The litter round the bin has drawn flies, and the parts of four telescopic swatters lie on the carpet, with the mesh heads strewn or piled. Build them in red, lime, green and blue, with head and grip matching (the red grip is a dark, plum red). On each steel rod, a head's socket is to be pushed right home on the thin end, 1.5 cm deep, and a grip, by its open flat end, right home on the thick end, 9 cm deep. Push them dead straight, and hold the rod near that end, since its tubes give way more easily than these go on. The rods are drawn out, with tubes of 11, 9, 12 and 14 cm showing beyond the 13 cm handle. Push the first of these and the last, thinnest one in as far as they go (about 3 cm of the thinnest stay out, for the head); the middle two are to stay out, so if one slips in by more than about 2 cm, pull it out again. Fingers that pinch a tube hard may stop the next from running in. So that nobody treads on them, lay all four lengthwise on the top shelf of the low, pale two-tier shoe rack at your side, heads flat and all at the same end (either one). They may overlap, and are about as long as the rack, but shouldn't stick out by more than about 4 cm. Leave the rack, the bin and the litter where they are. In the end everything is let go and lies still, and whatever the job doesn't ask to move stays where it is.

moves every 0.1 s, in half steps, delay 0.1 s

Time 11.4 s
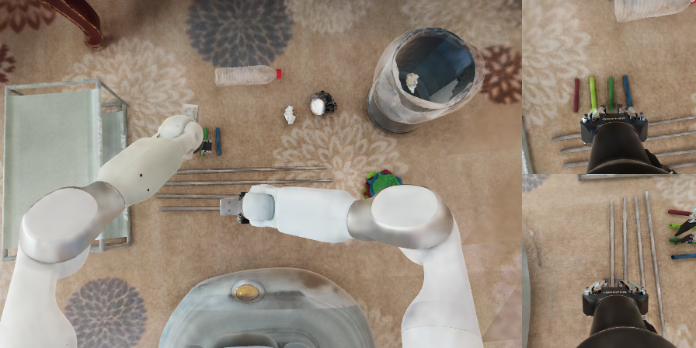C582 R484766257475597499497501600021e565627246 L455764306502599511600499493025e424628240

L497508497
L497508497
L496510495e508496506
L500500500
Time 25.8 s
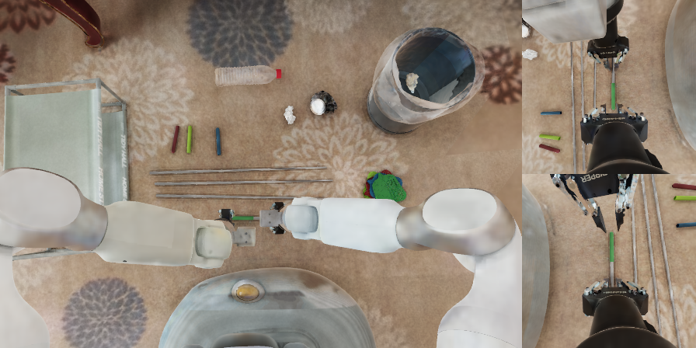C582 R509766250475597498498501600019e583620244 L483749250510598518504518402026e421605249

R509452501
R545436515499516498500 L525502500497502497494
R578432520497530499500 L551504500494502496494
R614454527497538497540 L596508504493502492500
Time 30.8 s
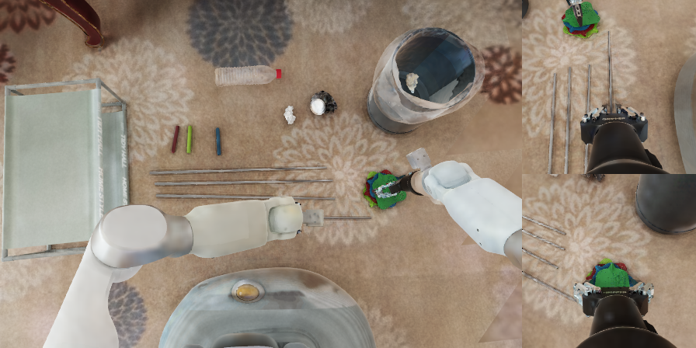C582 R605765278487599506589509544100e612613225 L535763251526597500502499400021e445635237

R501504502
R500504500
R500504500
R499504503
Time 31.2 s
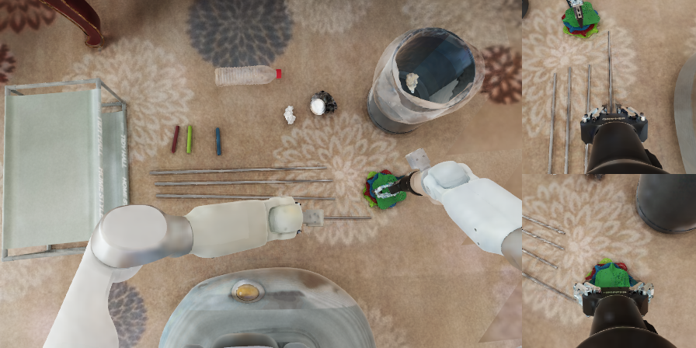C582 R605766278487599506589509544100e611614225 L535763251526597500502499400021e445635237

R499504503
R498504501
R500504500
R500500500
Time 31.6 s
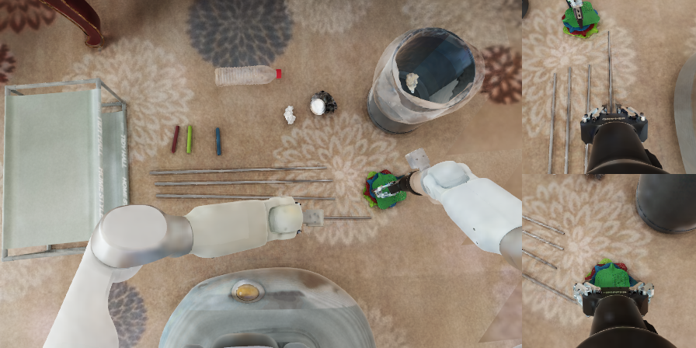C582 R605766278487599506589509544101e611614225 L535763251526597500502499400021e445635237

hold
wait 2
L500504500
L500508500
L499508498
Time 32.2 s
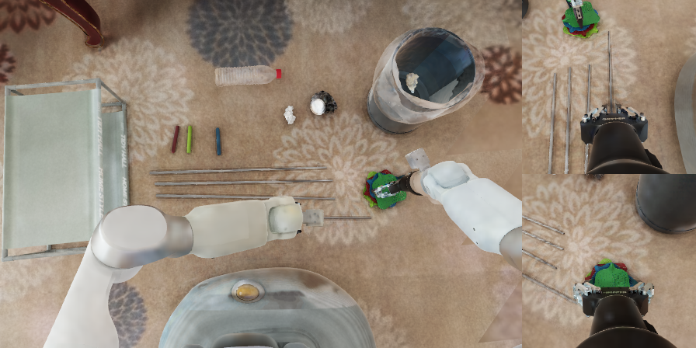C582 R605766278487599506589509544101e611614225 L535764251526597500502499400021e445636237

R497498499 L500508500
R497498499500498500494 L500506500
R500498500500498500494 L500506500
R503498501500500500492 L500504500500500500480
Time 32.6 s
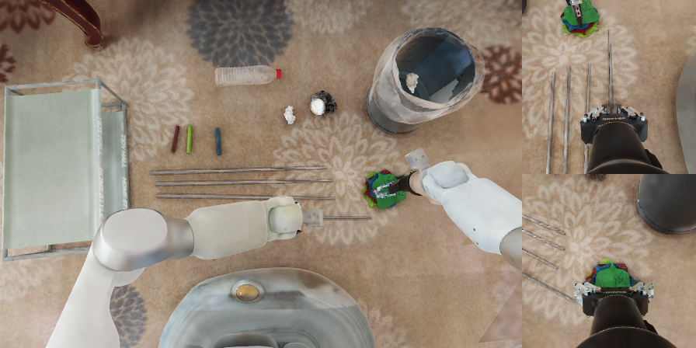C582 R605766278487599506589509545099e611614225 L535765251526596500502499400021e445638235

R504498499500500500495 L497504499500500500480
R504498499499500498488 L499502496500500500489
R502498499499500498490
R501500497500500500492
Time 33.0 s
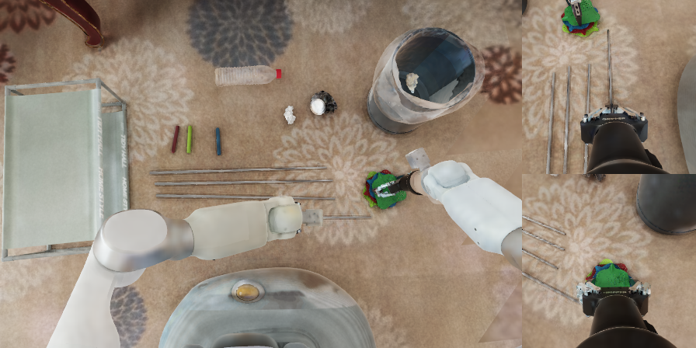C582 R605766279487599506589509545091e611613225 L535765251526596500502500400005e445638235

R501500497500500500493
R501502497500500500494
R501502497500500500494
R501502497500500500460 L497488499
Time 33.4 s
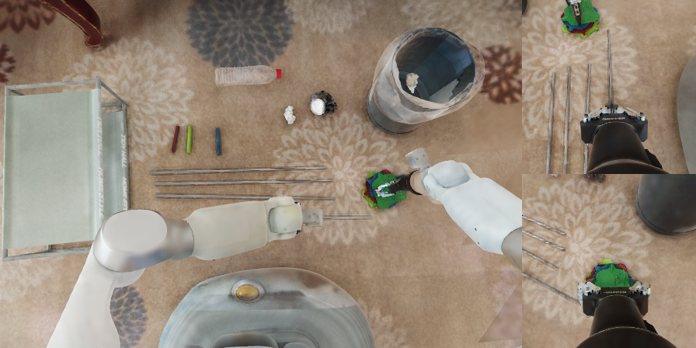C582 R605766279487599506589509545091e611613225 L535765251526596500502500400005e444638235

L497474499
L476464504
L456462506
R499478496497498499490 L432478506
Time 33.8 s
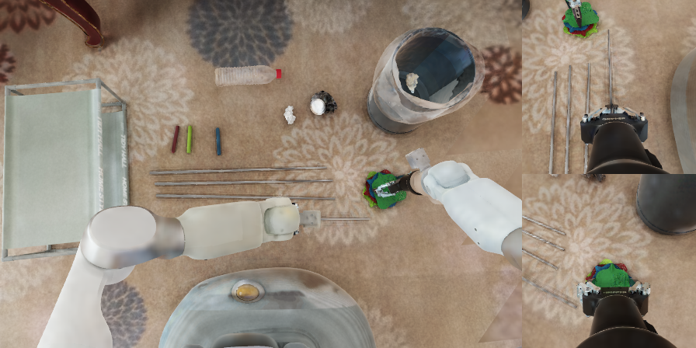C582 R605766279487599506589509545090e612613225 L531761250526597500502500400005e439636236

R498454494497496499490 L431488502
R476438485499472498490 L424496500
R455436464499450496490 L423496502
R432462447498436494490 L427496503
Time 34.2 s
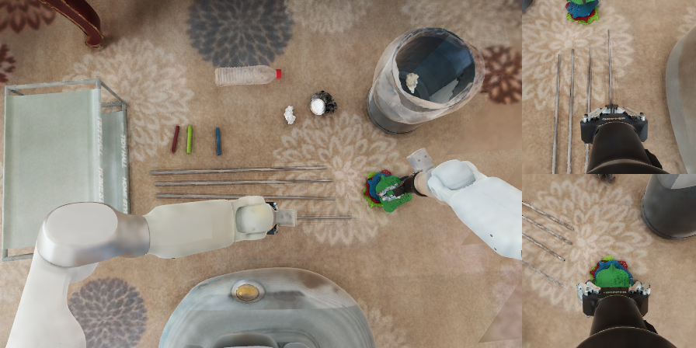C582 R604757275490599503582507557090e615606224 L515760250526597500502499400005e426632237

R428484442498430494490 L429496502
R424496437498426494490 L444498504501502497496e461472504
R427496440500426494490 L459500503501502496496e472476503
R427502440500430494490 L480502504500500494496
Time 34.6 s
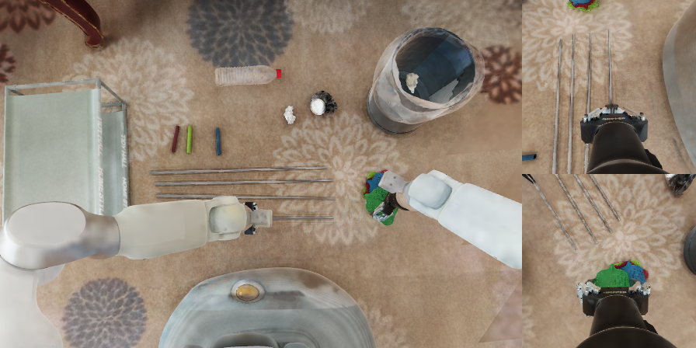C582 R592755262496600498544503590090e616599226 L502760250527596500502499400005e416627237

R430508441500432494490e483504518 L489506504499500492496
R437520456501448496490e478520518 L497508505501500491496
R443532466501468497490 L495510504
R453524484502484499490 L499504503
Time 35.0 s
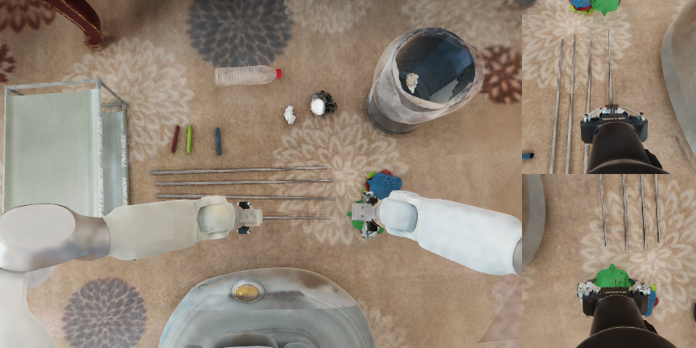C582 R580758252502600499504501600090e613600230 L500761250532595500502499400005e413627236

R459510490500494500490 L502500506
R477502501 L502498506
R485498505 L502498506
R496498506 L503498503
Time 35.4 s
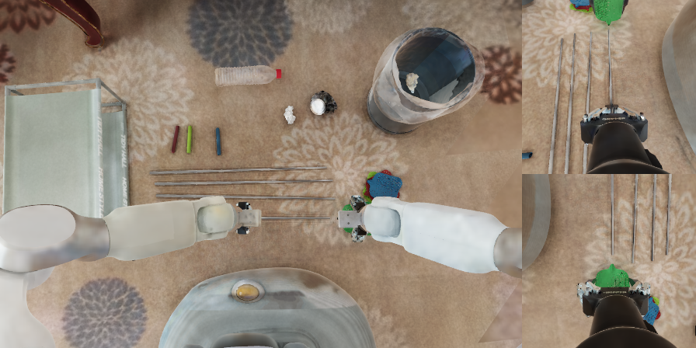C582 R574760250503600499498501600090e609603233 L500762250532595500502499400005e412627236

R496498506 L503498503
R496498506 L503498503
R496498506 L503498503
R497498505
R497498503
R497498503
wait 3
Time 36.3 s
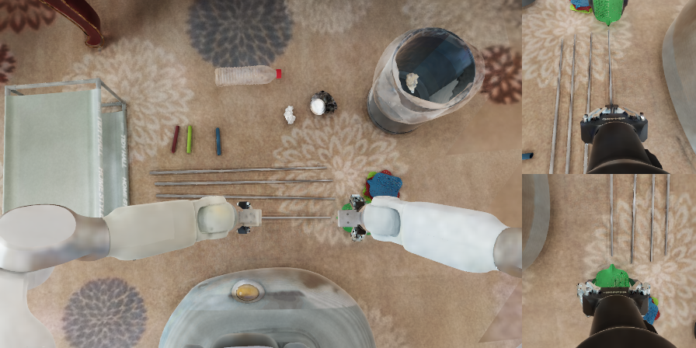C582 R574760251503600499499501600090e609603233 L500762251532595500502500400005e413627236

hold
R493500498
R487498498
R485498499
R487498500
R487500500
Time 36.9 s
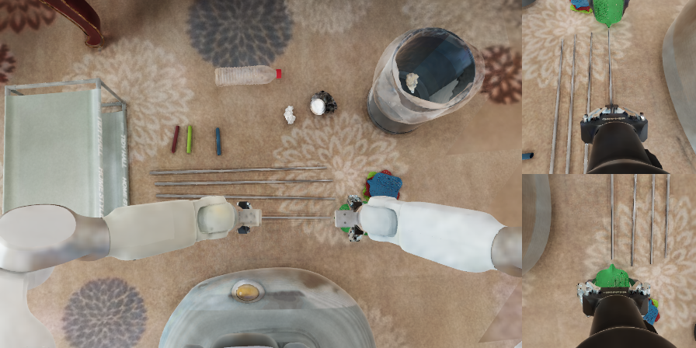C582 R572760250503600499499501600090e609603233 L500762251532595500502500400005e413627236

R489500499
R493500498
R495502497e489496512
R497502499e489496512
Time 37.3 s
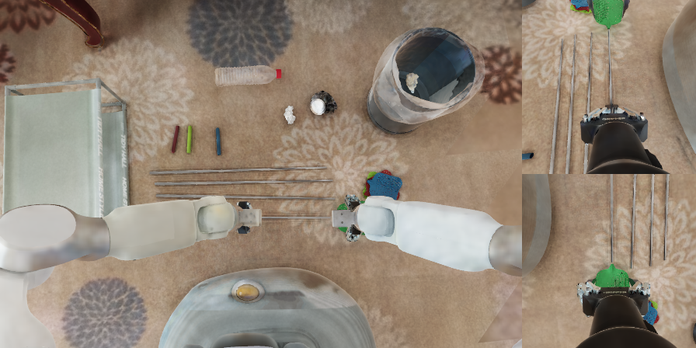C582 R570759251503600499499501600090e608603234 L500761251532595500502500400005e413627236

hold
R504502499
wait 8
R499500498
R497500499
R495500497
R495500497
R494500500e489494512
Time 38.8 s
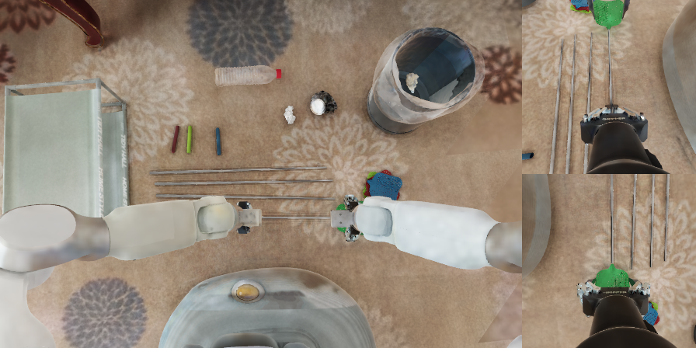C582 R569760250503600499499501600090e606603235 L500761251532595500502500400005e413627236

R492498501e488494515
R491498503
R488498502
R485498501
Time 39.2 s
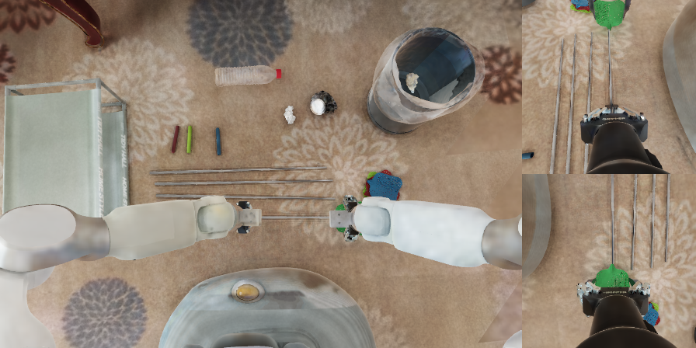C582 R569760250503600499499501600090e605603237 L500762251532595500502500400005e413627236

R471500501
R456500502 Le504492507
R435500500 Le505490509
R424502500e460514526
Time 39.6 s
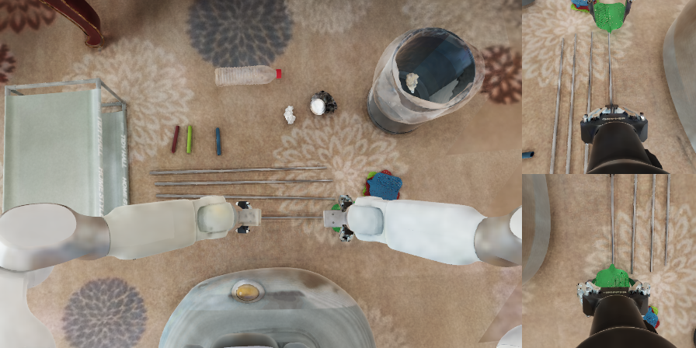C582 R564760250504600499499501600090e602604239 L499762251532595500502500400005e413626236

R415502499e453516530 L503500497
R418502500
R448500501
R443502500
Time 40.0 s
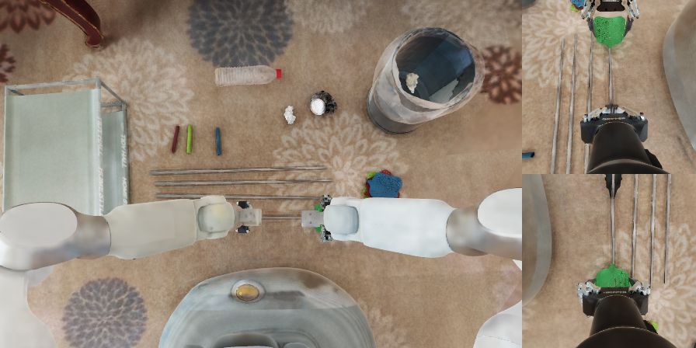C582 R551761250503600499499501600090e594607243 L500762251532595500502500400005e413626237

R439502501e457510523
R438500504e454502526
R436496504500496506490 L511494501
R432496504500496506490 L515492499
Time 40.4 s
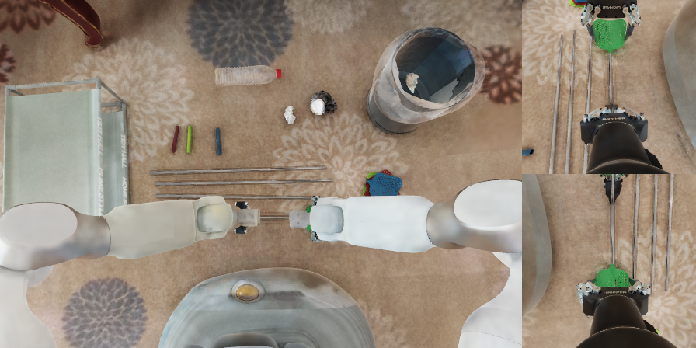C582 R545762250506600499500501600090e588609246 L498763251531595500502500400005e413626237

R427496501500496506490 L517490501
R427496501501498508490e454498521 L521488499500500494496
R433494501499498509490e453490524 L523488499500500494496
R444494502501496508490 L525488498500502494496
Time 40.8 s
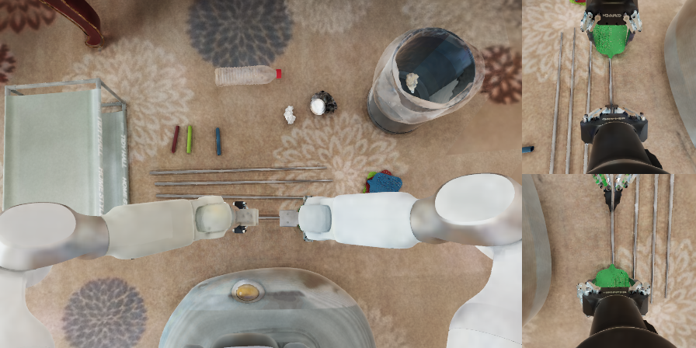C582 R539763250507600499500501600090e582610249 L496763251530595500502500400005e413626237

R448494501501498508490 L527486499500502494496
R447494499501498508490e463492516 L527486498499502492496
R442494498499498509490e456490521 L528488497499502492496
R442494502501496508490 L532486500501502491496e509494510
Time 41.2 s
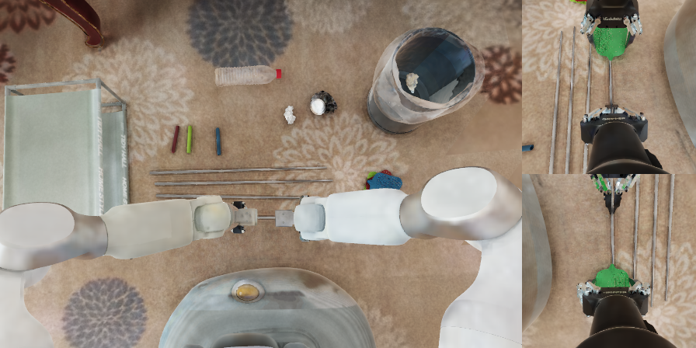C582 R537763250507600499500501600090e578609251 L495763251530596500502499400005e412625237

R444494502501498508490 L536484501501502491496e511494509
R449494498499498509490 L539484498499502492496
R451494497499498511490e482494508 L541484497499502492496
R451494499499498511490e482494508 L541484497499502492496
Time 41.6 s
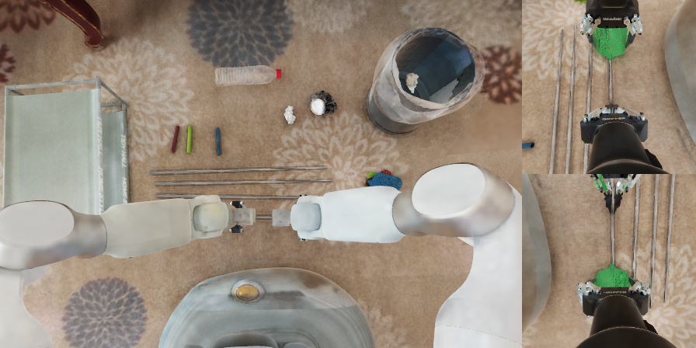C582 R536763250507600499500501600090e575608253 L494763251529596500503499400005e412625237

R451492499501496510490 L541484497501502491496
R451492499501496510490 L541484497501502491496
R451492497499496511490 L540484495499502492496
R450492495499498509490 L540484495499502492496
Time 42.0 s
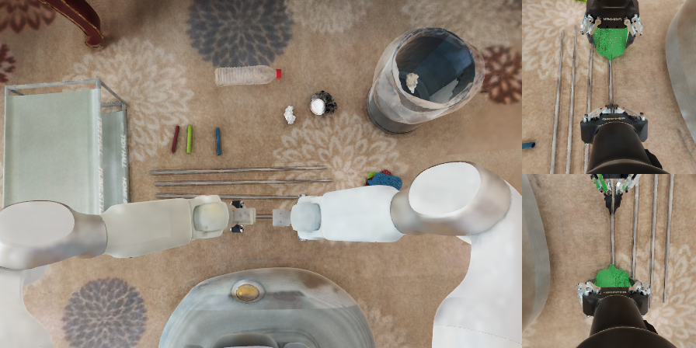C582 R536763251507600499500501600090e574607253 L494763251529596501503500400005e412625237

R450492495499498509490 L540484495499502492496
R451492497499498511490 L541484497499502492496
R451492497499498511490 L541484497499502492496
R451492497499498511490 L541484497499502492496
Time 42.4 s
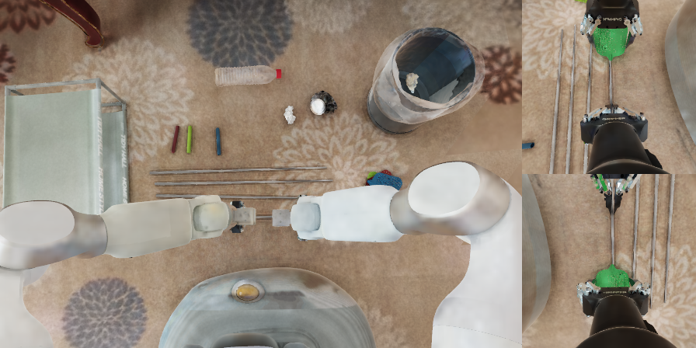C582 R536763250507600499500501600090e574607253 L494763251529596500503499400005e413625237

R451492497499498511490 L541484497501502491496
R464492499499498511490 L539486498501502491496
R476492497499498511490 L541488497499502492496
R503490497499498509490 L540488495499502492496
R518490498500498506490e512476504 L535488497499502492496
R513490500e500478506 L527490498500500494496
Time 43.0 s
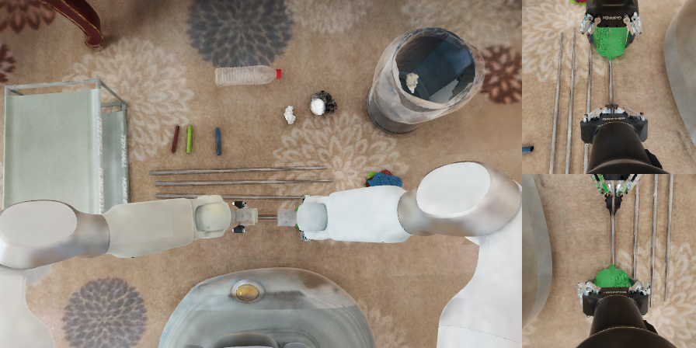C582 R538763250504600499499501600090e576606253 L497763251531595500502499400005e413625237

R517492501 L516494499
R522494501 L510496499
R526496502 L504498499
R525496500
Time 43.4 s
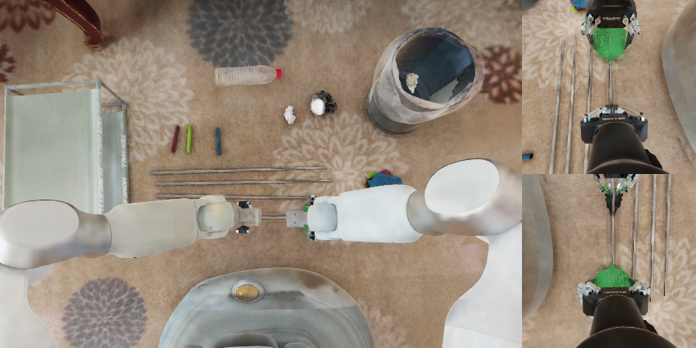C582 R543762250503600499499501600090e577603253 L501761251534594500502499400005e414625238

R515496501 L490504501
R511498501 L491504503
R511498501e495490504 L492504503
R517496501e497488505 L492504503
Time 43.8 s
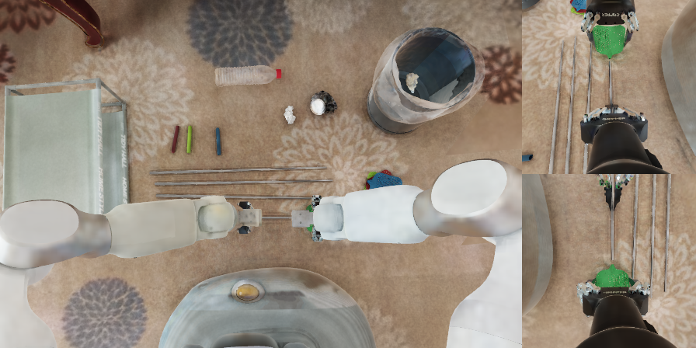C582 R546762250503600499499501600090e579602253 L501761251534594500502499400005e414625238

R509496503 L496502499
L496502499
R496498501
R492498501
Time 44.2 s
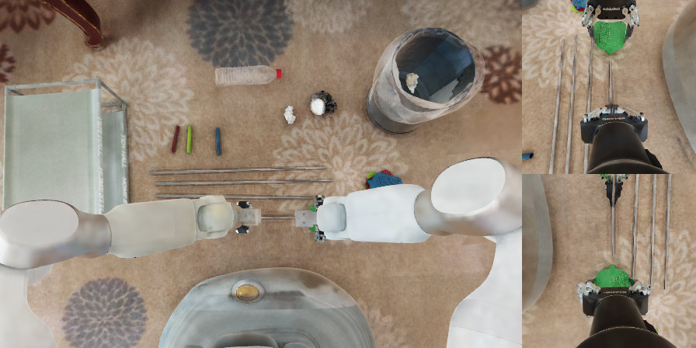C582 R547761250503600499499501600090e578601253 L500761251533594500502499400005e414625238

R490500501
R488500502
R494500500
R496498501
hold
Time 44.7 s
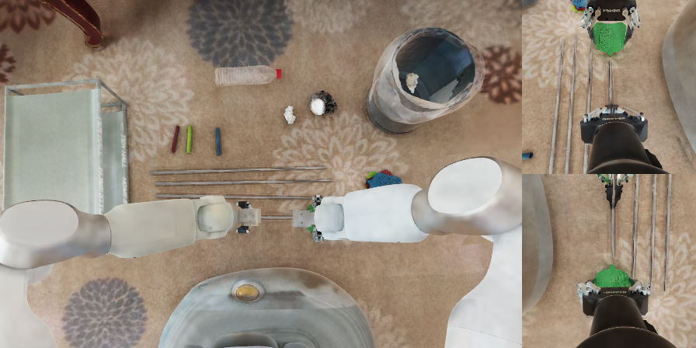C582 R546761250503600499499501600090e577601254 L500762251533594500502499400005e414625237

hold
R492500503
R487500504
R486502502
R488502502
R488502502
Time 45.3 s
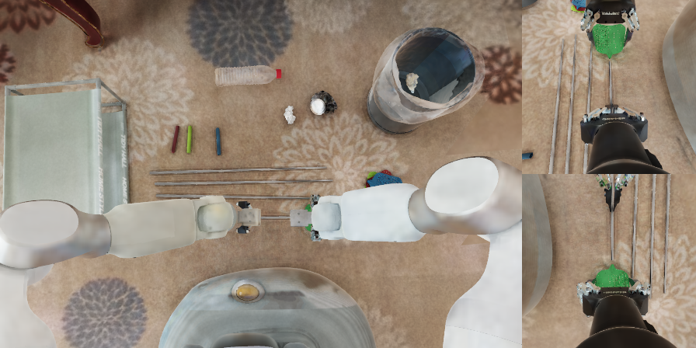C582 R544762250503600499499501600090e577602254 L500761251533594500502499400005e414625237

R488500502
R492500501
R496500501
Re491496503
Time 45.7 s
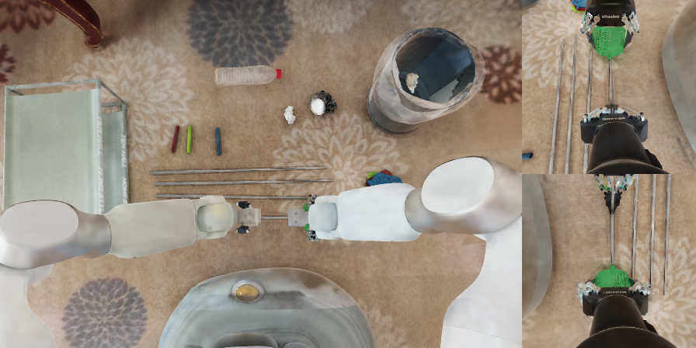C582 R543762250503600499499501600090e576602254 L500761251533594500502499400005e414625237

Re491496505
R499498504
R501498504
R501498504
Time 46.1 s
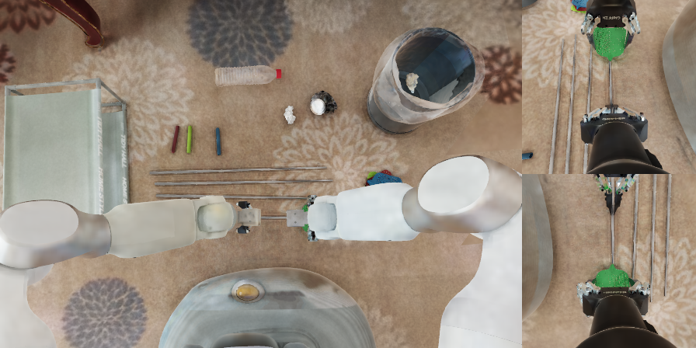C582 R542762250503600499499502600090e574602254 L500762251533594500502499400005e414625237

hold
hold
hold
hold
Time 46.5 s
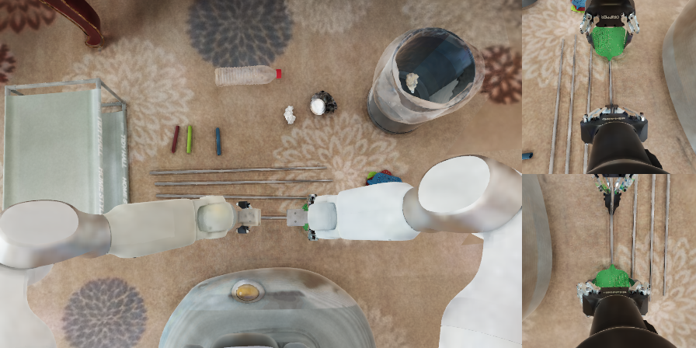C582 R542762251503600499499501600090e574602255 L500762251533594500502499400005e414625237

R499502498
R497502499
R497502497
R497502497
R495502497
R495502497
R494502500
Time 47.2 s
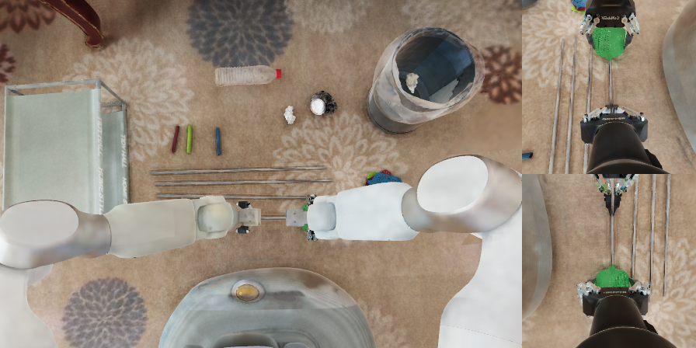C582 R542762250503600499498501600090e574602255 L500762251533594500502499400005e414625237

R494502500
R489502499
R487502500
R478502499
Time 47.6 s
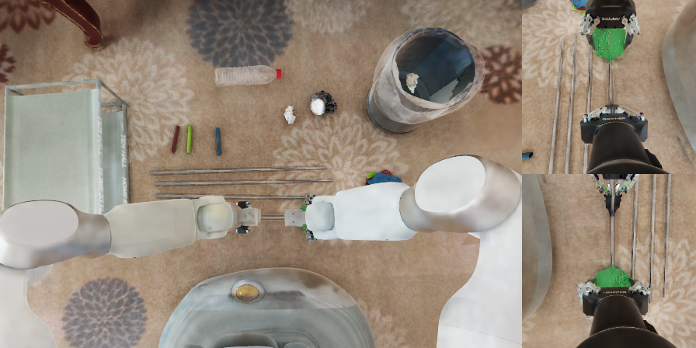C582 R541762250503600499498501600090e573602255 L500762251533594500502499400005e414625237

R472502499 L504496501
R466502499 L504496501
R460502499 L506494500
R456502500 L508494499
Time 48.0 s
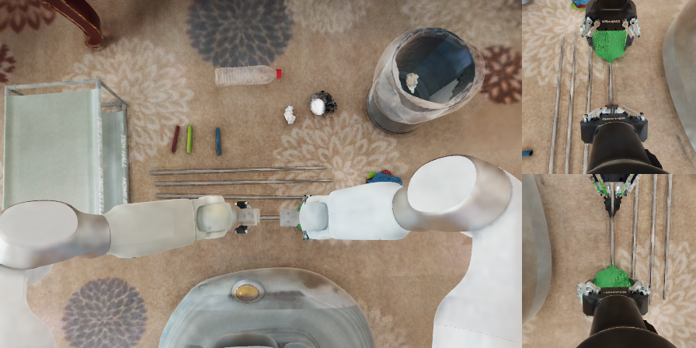C582 R539762250505600499499501600090e571603255 L498762251532595500502499400005e413625237

R455500498 L513492500
R459498497500498506490 L518492498
R457498497500498506490 L521490499
R453498497500498506490 L521490499
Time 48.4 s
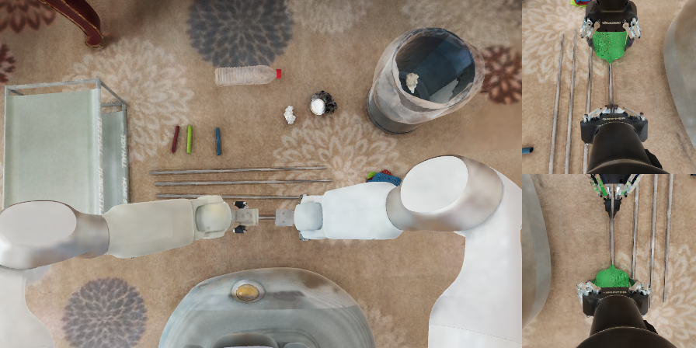C582 R537763251506600499499501600090e569604255 L497762251531595500503499400005e413625237

R449498498498500507490 L523488499
R449498498498500507490 L525488500
R453498497501498508490 L527488499500502494496
R456498495501498508490 L529486499500502494496
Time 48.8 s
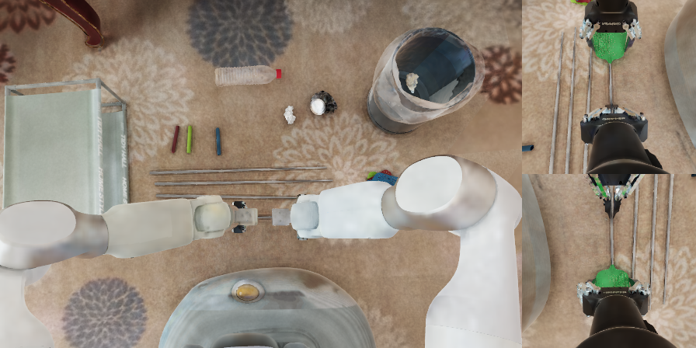C582 R535763251506600499499501600090e568605255 L496763251530595500503499400005e413625237

R458496495499498509490 L531486498500502494496
R459496497499500509490 L531486498500502494496
R461496496498500507490 L531486498502502493496
R461496496498500507490 L531486498502502493496
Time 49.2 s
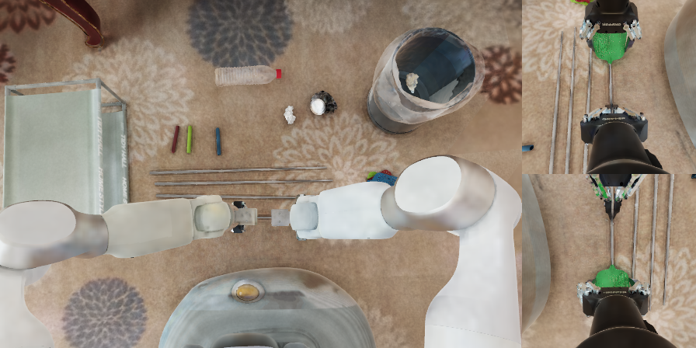C582 R535763251506600499499501600090e568605255 L496763251530595500503499400005e413625237

R461496496500498506490 L531486498500502494496
R461496496501498508490 L531486498500502494496
R463496495501498508490 L531486498500502494496
R463496495498500507490 L532488496500502494496
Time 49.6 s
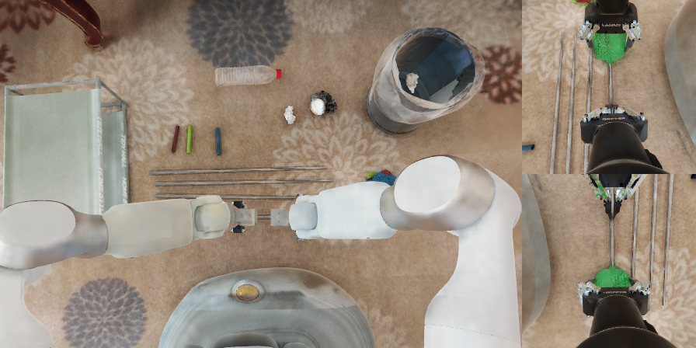C582 R534763251506600499499501600090e568605255 L496763251530595501503500400005e413625237

R463496495498500507490 L532488496500502494496
R463496495498500507490 L532488496500502494496
R458496495498498507490 L530488496500502494496
R454498496498498507490 L531488498500502494496
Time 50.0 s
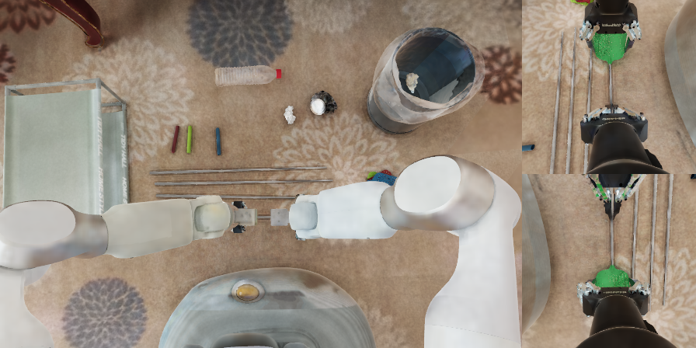C582 R534763251506600499499501600090e568605255 L496763251530595500503500400005e413625237

R452498495501498508490 L533486498500502494496
R450498495501500508490 L533484498499502492496
R452496495499500509490 L535484497499502492496
R454496496499498509490 L535484497499502492496
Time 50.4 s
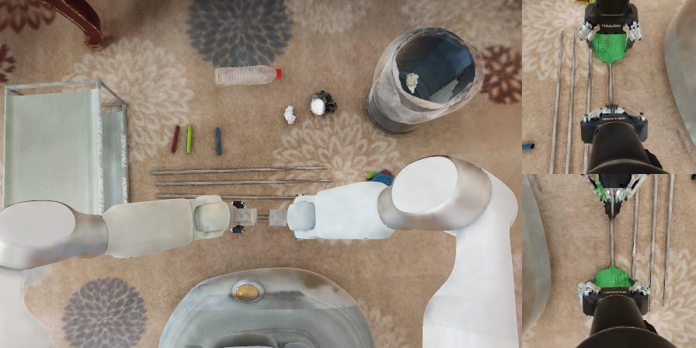C582 R533763251507600499499501600090e567605255 L495763251530596500503499400005e413625237

R456496495499498509490 L537484498499502492496
R457496497499498509490 L537484498501502491496
R457496497501498508490 L537484498501502491496
R457496497501498508490 L537484498501502491496
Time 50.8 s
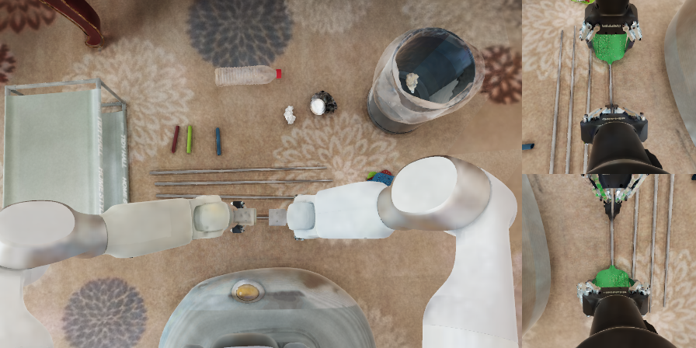C582 R533764251506600499499501600090e567606255 L495763251530596500503499400005e413625237

R456496495499498509490 L537484496499502492496
R458496493498498507490 L539484496499502492496
R458494495499498509490 L537484498499502492496
R457494497501498508490 L537484498499502492496
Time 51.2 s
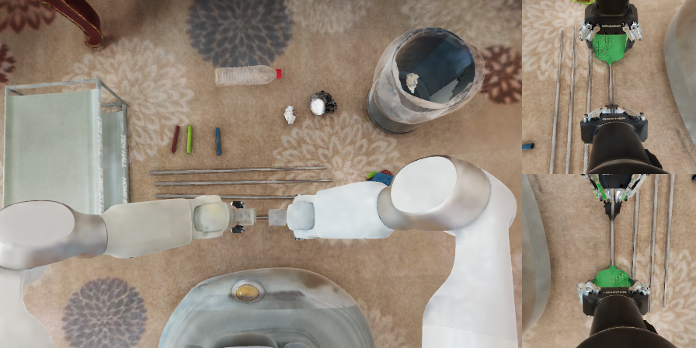C582 R533764251506600499499501600090e567606255 L495763251530596500502499400005e412625237

R459496497501500508490 L537484498499502492496
R458496495499500509490 L539484498501502491496
R458496495499500509490 L539484496501502491496
R458496495498498507490 L539484496499502492496
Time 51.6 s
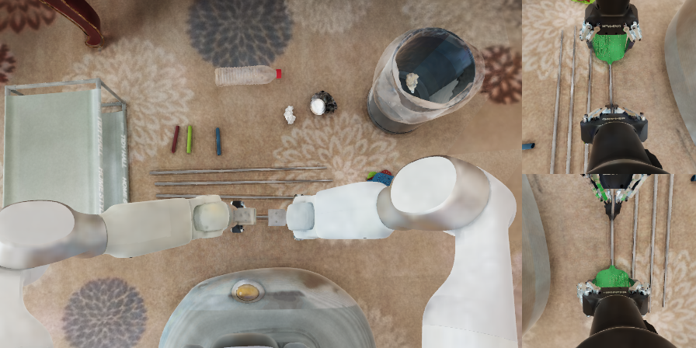C582 R533763251506600499499501600090e567606256 L495763251530596500502500400005e412624237

R458496495499498509490 L539484496499502492496
R459496497499498509490 L539484498499502492496
R459496497501500508490 L537484498501502491496
R460496499501500508490 L538484500501502491496
